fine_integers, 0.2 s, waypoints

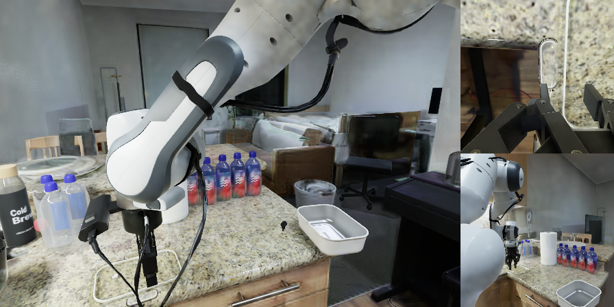R 493 378 44, -2 -3 -100, 100 -7 -2, 42. Camera 11 424 414, 87 -44 -23, -45 -89 -2
49289,37827,4411,22882,21418,-463,4204

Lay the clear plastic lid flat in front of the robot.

49204,36364,2451,22492,21938,9,4169
